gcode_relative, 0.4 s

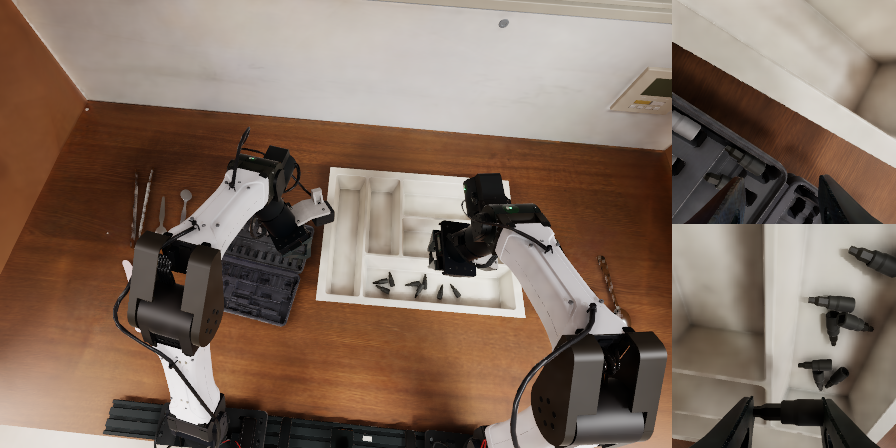R 350 -148 107, 9 31 -95, -99 -8 -12, 34. L 351 124 82, -15 -37 -92, -80 -50 34, 36. Camera 58 35 845, 43 3 -90, 10 -99 2

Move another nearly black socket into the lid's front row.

T1 G91 G1 X8.7 Y34.6 Z9.5 A9.6 B1.7 C3.0 S27.9
T2 G91 G1 X-2.3 Y-15.2 Z11.6 A-6.8 B6.7 C12.6 S35.7
